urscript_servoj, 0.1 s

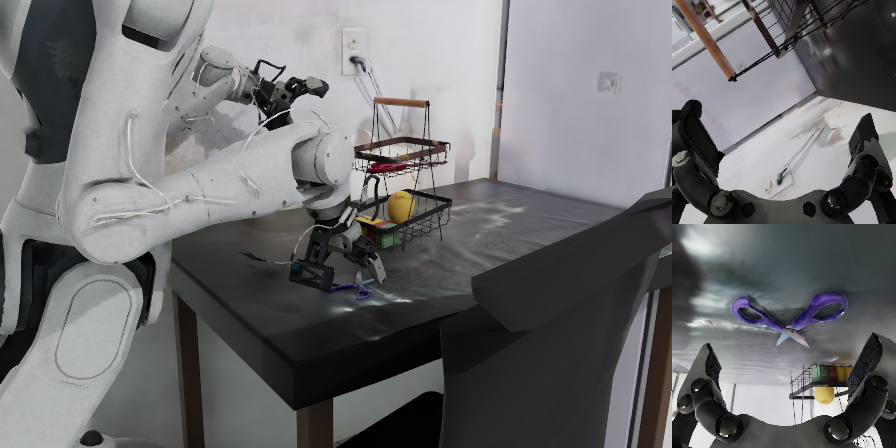R joints -100 -90 88 -122 92 19 -78, 324 -181 29, 38 16 -91, -38 92 0, 121. L joints 86 -95 -97 -129 -139 -30 58, 469 179 269, 85 -38 -37, -14 52 -85, 120. Camera -229 -1022 394, 51 82 -26, 85 -53 0
servoj([-1.7506, -1.5704, 1.5280, -2.1330, 1.6049, 0.3299, -1.3665]) # right
rq_move(0) # right
servoj([1.5054, -1.6509, -1.6862, -2.2443, -2.4249, -0.5237, 1.0150]) # left
rq_move(2) # left

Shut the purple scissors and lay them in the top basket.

servoj([-1.7457, -1.5688, 1.5305, -2.1115, 1.6108, 0.3366, -1.3477]) # right
rq_move(0) # left
